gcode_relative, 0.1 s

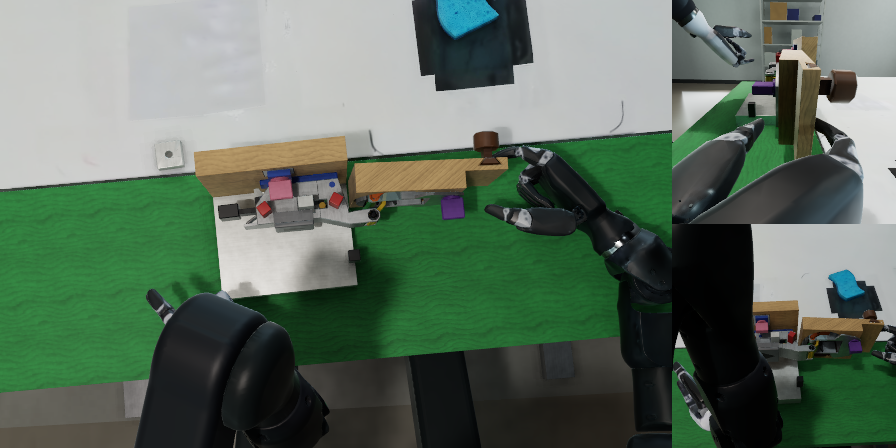R 486 -176 90, -2 100 1, 100 2 1, 46, tips 6 91 174, 8 154 188, -6 94 121, -25 98 124, -43 98 120. L 371 221 156, 70 69 20, 7 22 -97, 62, tips 4 105 165, 4 186 166, 14 113 108, 34 116 106, 51 119 104. Camera 306 23 1218, 13 -1 -99, -5 -100 0

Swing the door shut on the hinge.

T1 G91 G1 X-5.2 Y-0.4 Z0.0 A0.1 B0.1 C-1.0 S53.1
T2 G91 G1 X0.0 Y0.0 Z0.0 A0.0 B0.0 C0.0 S60.0
